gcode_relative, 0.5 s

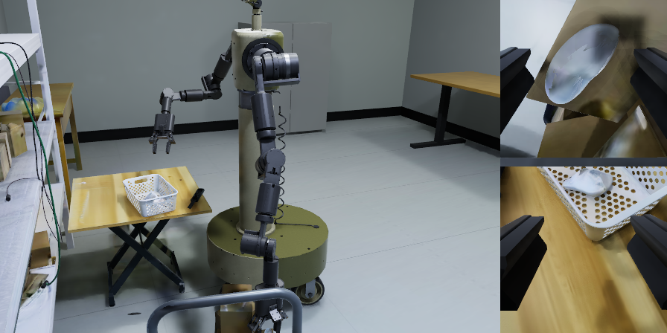R 495 -185 185, 12 70 -71, 98 -18 -1, 51. L 127 725 -176, 1 -6 -100, 93 38 -1, 61. Base. Camera 346 1886 848, -13 -93 -34, -99 14 0

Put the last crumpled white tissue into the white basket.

T1 G91 G1 X-0.2 Y-0.2 Z5.0 A0.0 B0.2 C-0.1 S50.5
T2 G91 G1 X-1.1 Y0.1 Z0.1 A0.1 B0.0 C-0.1 S60.5
